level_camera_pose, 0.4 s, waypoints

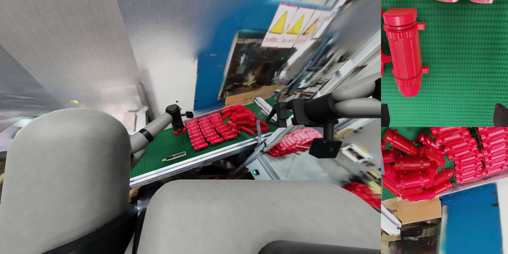R 297 231 256, -4 83 55, -100 -2 -3, 89. L -80 519 505, 10 98 14, 28 11 -95, 67. Base. Camera 661, 0 71 70, 100 0 0
R574558314496583555400498497089 L480630376510598514528511405067 B500500500

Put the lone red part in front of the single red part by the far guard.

done
